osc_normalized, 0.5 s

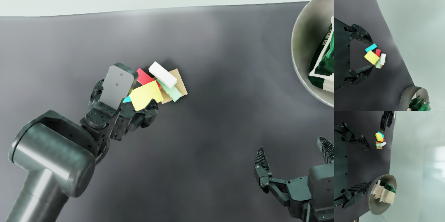R 268 -235 210, 81 9 -58, 13 -99 2, 105. L 397 66 120, 50 -30 -81, -52 -86 0, 81. Camera 153 6 1215, 18 -1 -98, -5 -100 0

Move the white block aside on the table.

[0.000, 0.000, 0.000, 0.000, 0.000, 0.000, -1.00, 0.187, -0.226, -0.134, 0.085, 0.115, -0.177, -0.55]
